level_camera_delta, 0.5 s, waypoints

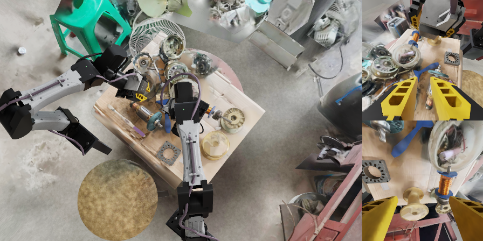R 42 1166 247, 15 98 12, 52 -18 84, 93. L -125 1140 337, 77 58 -27, -33 -1 -94, 22. Camera 1304, 0 98 21, 100 0 0

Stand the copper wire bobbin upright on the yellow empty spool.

R535484531506497490501 L500500500501501500500
